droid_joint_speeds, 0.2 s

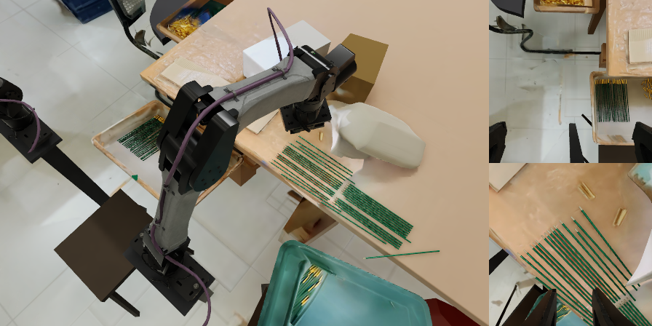R joints -9 115 100 -64 -6 -60, 430 -351 145, 21 7 -98, 77 -63 12, 25. L joints 13 75 91 -78 7 10, 282 343 317, 48 -1 -88, 1 -100 2, 90. Camera 12 -519 785, 35 29 -89, 64 -77 0

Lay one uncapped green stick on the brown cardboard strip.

[0.11, 0.90, 0.82, -0.18, 0.17, -0.92, 0.86, 0.00, 0.00, 0.00, 0.00, 0.00, 0.00, 0.00]
